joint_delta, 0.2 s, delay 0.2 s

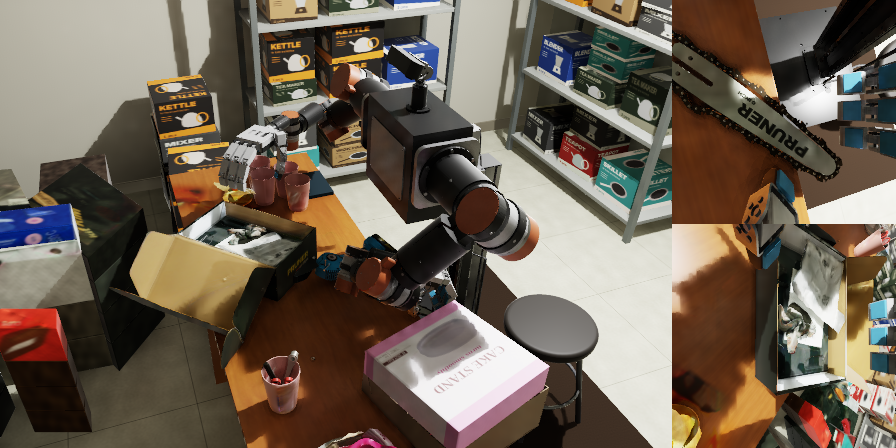R joints 119 -43 43 107 -41 0 -86, 393 -313 251, 5 15 -99, -98 -17 -7, 126, tips -101 -38 149, -153 -186 136, -125 -205 133, -97 -224 130. L joints -130 -105 2 54 -102 -106 -61, 49 213 10, 29 -6 -96, -92 -31 -25, 74, tips -102 55 141, -119 146 144, -89 159 142, -60 172 138. Camera 786 1472 1305, -28 -78 -56, -94 34 0

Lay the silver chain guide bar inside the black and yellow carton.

R500500500500500500500502t499500500i501501500r500500500 L506501493496507497503504t500500500
